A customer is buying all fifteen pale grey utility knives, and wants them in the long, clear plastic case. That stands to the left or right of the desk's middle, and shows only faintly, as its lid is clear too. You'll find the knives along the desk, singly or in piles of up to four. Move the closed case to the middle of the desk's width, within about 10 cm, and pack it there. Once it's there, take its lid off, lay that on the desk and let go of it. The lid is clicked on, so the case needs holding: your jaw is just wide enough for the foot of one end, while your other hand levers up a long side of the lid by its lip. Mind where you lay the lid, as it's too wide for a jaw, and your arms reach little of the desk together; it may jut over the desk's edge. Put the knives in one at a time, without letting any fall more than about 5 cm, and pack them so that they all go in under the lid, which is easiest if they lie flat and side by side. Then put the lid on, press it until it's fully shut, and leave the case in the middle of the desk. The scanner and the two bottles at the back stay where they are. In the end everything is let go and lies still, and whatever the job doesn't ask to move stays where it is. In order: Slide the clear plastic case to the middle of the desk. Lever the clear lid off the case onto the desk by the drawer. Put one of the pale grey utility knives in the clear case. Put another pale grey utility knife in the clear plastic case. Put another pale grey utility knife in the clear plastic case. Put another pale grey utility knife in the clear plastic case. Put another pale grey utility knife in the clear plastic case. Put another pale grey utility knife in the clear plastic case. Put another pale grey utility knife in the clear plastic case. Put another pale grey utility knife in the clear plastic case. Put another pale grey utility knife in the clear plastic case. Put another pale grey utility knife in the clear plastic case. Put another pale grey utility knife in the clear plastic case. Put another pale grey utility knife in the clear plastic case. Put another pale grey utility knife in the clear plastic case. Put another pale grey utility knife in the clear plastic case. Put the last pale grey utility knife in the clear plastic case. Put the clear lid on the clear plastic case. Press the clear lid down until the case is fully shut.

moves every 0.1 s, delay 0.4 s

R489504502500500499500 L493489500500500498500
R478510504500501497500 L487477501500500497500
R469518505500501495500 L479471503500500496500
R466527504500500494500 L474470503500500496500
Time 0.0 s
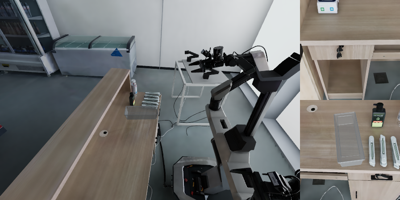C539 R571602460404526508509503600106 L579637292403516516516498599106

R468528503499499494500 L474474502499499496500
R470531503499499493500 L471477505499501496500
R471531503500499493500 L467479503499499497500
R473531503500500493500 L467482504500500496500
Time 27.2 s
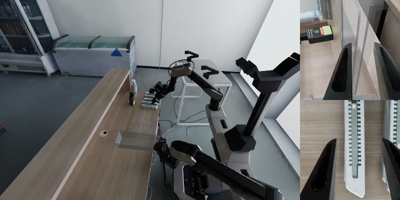C539 R507700485436576509515501599037 L525715400496525597501597475019

hold
hold
hold
hold
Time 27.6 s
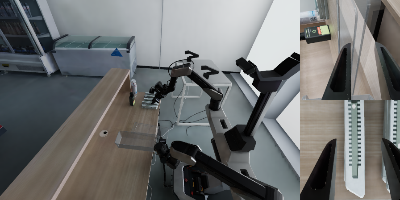C539 R507700485436576509515501599037 L525716400496526597501597474020

R503507499500501499500 L502499491
R506514498 L504499482
R507522497 L506494474497495499500
R508529498 L508489470495490498500
R507528499500501497500 L511481470493487498500
R506524499500501497500 L513479470492486498500
R504514500 L511486482495492498500
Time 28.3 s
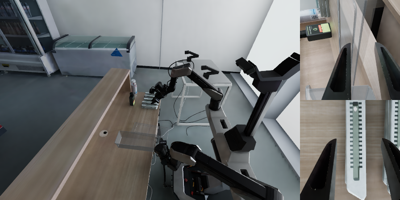C539 R507701485435575509515500599037 L525715396494526596501596474020

R502508500500500499463 L507495494
R501504501500500499463 L504502500
R501503501500501499478 L503502500
R501502501500501500479 L503502501
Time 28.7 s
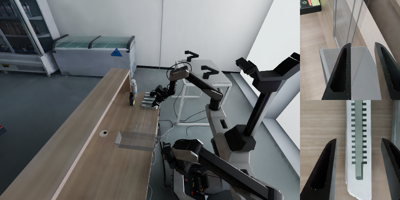C539 R509709484436576509515500599037 L527709384477535591507594466020

R501502501500501500479 L503502501
R501503501500500499479 L502502501
R501494501 L498496496500495494500
R501485500 L493490493500490488500
R500477493 L491485491500488487500
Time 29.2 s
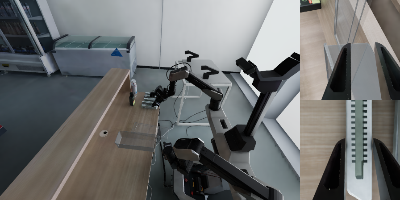C539 R509709484436577509515500599022 L528707384477535591508594466020

R496470487 L490482491501487488500
R492471477 L492484490501487487500
R491475471 L492486489500487486500
R493480468 L491485488501487487500
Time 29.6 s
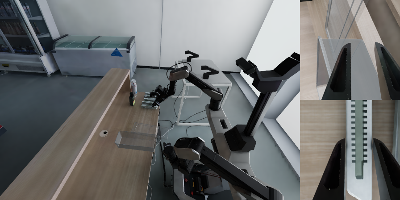C539 R510708484438578509515500599022 L527707382473538588522592467020

R494482468 L490484488502486488500
R494483468 L490486487501486488500
R493484468 L491487487501486488500
R493486467 L490486486502485488505
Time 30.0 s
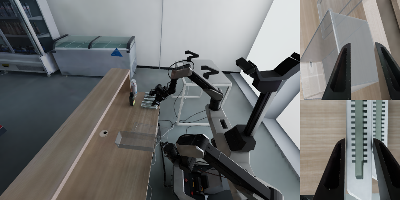C539 R508701478438578510516500599022 L525702379466543584543586473020

R493487466501499502490 L491487486503485488505
R492489466502499502490 L491487485503486489500
R493491465 L490488485503485489500
R493493465501499501490 L489488484503484490500
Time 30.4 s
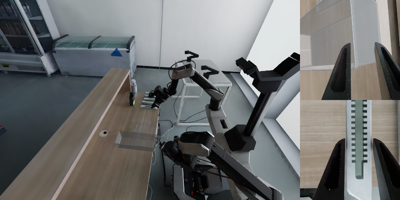C539 R507697465438578510516500599022 L521696374457549576564576488020

R494495465502499500490 L489488485503485490500
R494495464502499500490 L489489484503485490500
R494496464502499500490 L488489484504484490500
R495498465 L488489484504484491500
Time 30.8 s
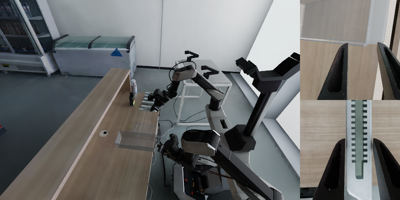C539 R505694453438578512516497599022 L517692368450553568577564507024

R495498465502499500490 L487490484504484492500
R495498465 L486490484504484492505
R495498464502499500490 L486491484505484492505
R495498465 L486491483505483493500
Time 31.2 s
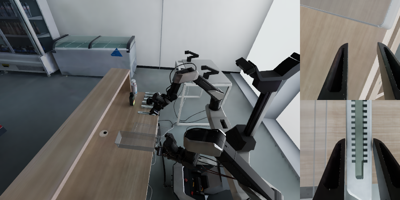C539 R503693442438577515516494599022 L514689363445558561582552525024

R495499465502499500490 L486492482505483493500
R495499465 L486493483505483493500
R495499464502499500490 L485492482505483494500
R496499465 L485492483505483495500
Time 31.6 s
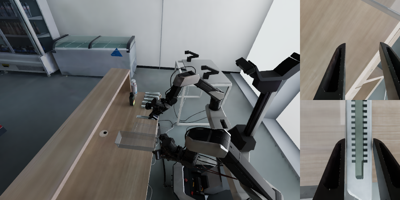C539 R501692429439577517516491598022 L510687356440563550579537549028

R495499465502499500490 L485493482506483495500
R496500466 L485494482506483495500
R496500466502499500490 L485495481505482495500
R497501468 L485494481506482496505
